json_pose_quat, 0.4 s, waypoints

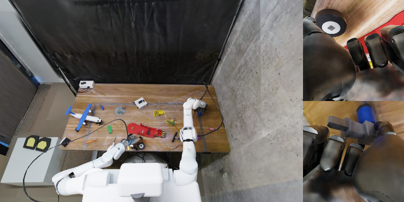R 659 -523 53, -17 -7 -98, -40 92 0, 27, tips -27 -143 238, -27 -181 240, -7 -144 142, 13 -146 138, 32 -150 128. L 333 45 41, -6 -24 -97, 97 -26 0, 79, tips -43 125 234, -45 220 234, -12 152 144, 5 158 133, 24 162 123. Camera -106 -29 1373, 55 -2 -83, -2 -100 2
{"right": {"position": [0.659, -0.523, 0.053], "rotation": [0.091, 0.202, -0.975, 0.019], "gripper": 0.027, "thumb": [-0.027, -0.143, 0.238], "index": [-0.027, -0.181, 0.240], "middle": [-0.007, -0.144, 0.142], "ring": [0.013, -0.146, 0.138], "little": [0.032, -0.150, 0.128]}, "left": {"position": [0.333, 0.045, 0.041], "rotation": [0.078, 0.787, 0.604, -0.100], "gripper": 0.079, "thumb": [-0.043, 0.125, 0.234], "index": [-0.045, 0.220, 0.234], "middle": [-0.012, 0.152, 0.144], "ring": [0.005, 0.158, 0.133], "little": [0.024, 0.162, 0.123]}}

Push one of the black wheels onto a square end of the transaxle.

{"right": {"rotation": [0.090, 0.202, -0.975, 0.019], "gripper": 0.000}, "left": {"position": [0.331, 0.040, 0.024], "rotation": [0.077, 0.787, 0.604, -0.102], "gripper": 0.078, "index": [-0.045, 0.219, 0.234]}}
